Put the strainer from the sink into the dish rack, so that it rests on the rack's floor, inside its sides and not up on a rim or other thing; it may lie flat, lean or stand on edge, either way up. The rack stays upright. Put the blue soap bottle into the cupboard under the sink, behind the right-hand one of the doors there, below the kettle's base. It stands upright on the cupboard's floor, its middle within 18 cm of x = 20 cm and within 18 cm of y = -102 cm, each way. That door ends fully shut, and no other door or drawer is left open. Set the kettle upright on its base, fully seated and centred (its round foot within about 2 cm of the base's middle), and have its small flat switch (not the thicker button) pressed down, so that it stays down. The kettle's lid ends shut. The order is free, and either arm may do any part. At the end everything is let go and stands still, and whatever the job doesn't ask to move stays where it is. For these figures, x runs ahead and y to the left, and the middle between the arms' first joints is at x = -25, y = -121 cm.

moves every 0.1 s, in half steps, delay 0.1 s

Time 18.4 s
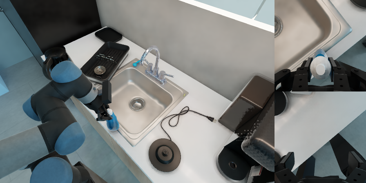C552 R576611238500600499506499400085 L468647333531595503512500401025

L499510502
L499506502502500501535
L497506501502500501535
L498504499500500500535
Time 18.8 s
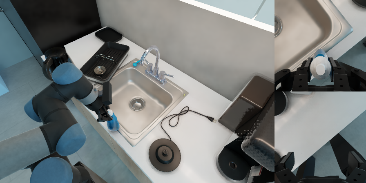C552 R576611238500600499506499400085 L469648333531595504512500401029

L498502499500500500526
L500502500500500500515
hold
hold
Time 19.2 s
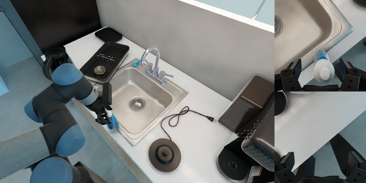C552 R576611238500600499506499400085 L469649333531595504512500401060

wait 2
L479498497
L456496495
L434516489495488497500
L428538485489478496500
